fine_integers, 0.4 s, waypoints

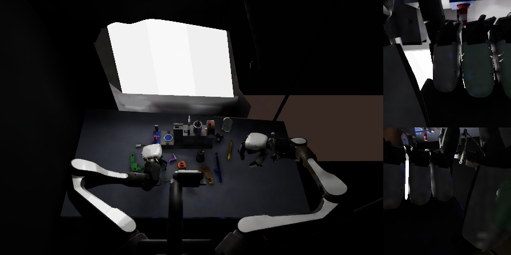R 348 -273 172, -52 49 -70, -70 -72 1, 31, tips 30 101 70, 32 44 75, 19 75 5, 35 73 -7, 50 72 -24. L 415 129 49, 37 -64 -67, 91 38 13, 27, tips 39 -103 65, 38 -51 69, 19 -76 8, 34 -74 -5, 46 -74 -24. Camera -130 -3 1137, 57 -1 -82, 0 -100 2
34780,-27345,17206,-24610,10084,10454,3141,2991,10127,6964,3176,4441,7494,1924,7538,491,3521,7297,-722,4970,7211,-2404,41455,12918,4872,13586,19202,-4402,2704,3911,-10308,6541,3793,-5067,6882,1917,-7594,810,3409,-7350,-537,4582,-7372,-2414

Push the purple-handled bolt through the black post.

34944,-27616,17442,-24679,10058,10236,2807,2990,10135,6966,3176,4434,7496,1924,7537,491,3521,7297,-723,4970,7211,-2404,42019,10471,3552,12211,22469,-4471,2455,3910,-10325,6544,3794,-5052,6885,1917,-7594,810,3409,-7350,-537,4582,-7372,-2414
